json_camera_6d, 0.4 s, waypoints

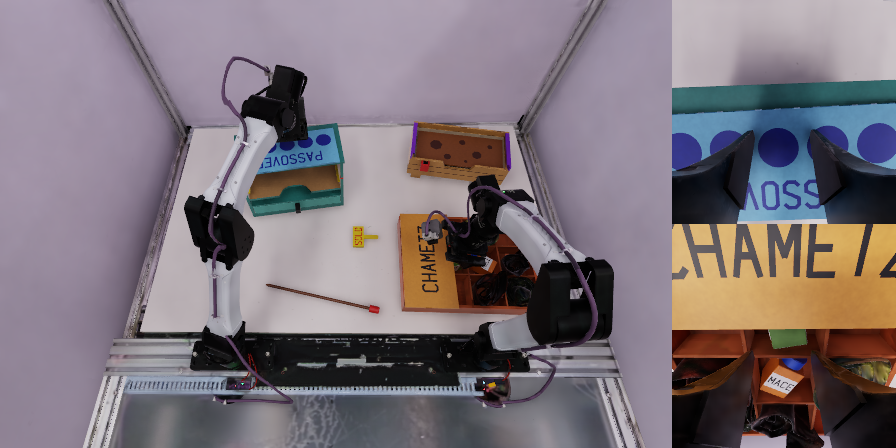R 322 80 946, -28 47 84, 3 -87 49, 56. L -126 -229 956, -8 -22 97, 99 -11 6, 53. Camera 954, -2 -49 -87
{"right": {"position": [0.322, 0.080, 0.946], "rotation": [-0.959, -0.166, -0.228, 0.033, -0.869, 0.494], "gripper": 0.056}, "left": {"position": [-0.126, -0.229, 0.956], "rotation": [-0.096, -0.968, -0.231, 0.992, -0.112, 0.056], "gripper": 0.053}}

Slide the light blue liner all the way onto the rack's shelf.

{"right": {"position": [0.322, 0.081, 0.946], "rotation": [-0.960, -0.164, -0.229, 0.031, -0.868, 0.495], "gripper": 0.056}, "left": {"position": [-0.135, -0.263, 0.954], "rotation": [-0.121, -0.933, -0.339, 0.988, -0.146, 0.050], "gripper": 0.054}}
